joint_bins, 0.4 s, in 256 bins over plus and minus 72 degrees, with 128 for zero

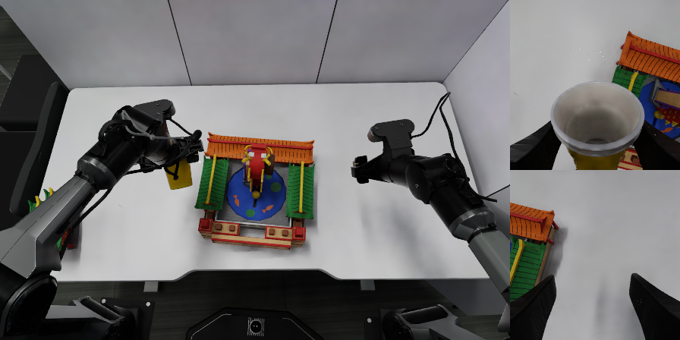R joints 14 75 -51 -4 39 4, 322 -248 203, 52 9 -85, 17 -98 1, 71. L joints -26 88 -73 8 64 -40, 323 183 215, 26 0 -97, 20 -98 5, 67. Camera 2 -5 852, 42 2 -91, 1 -100 -2

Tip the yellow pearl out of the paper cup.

128 128 128 128 128 128 184 153 146 127 126 90 156 162
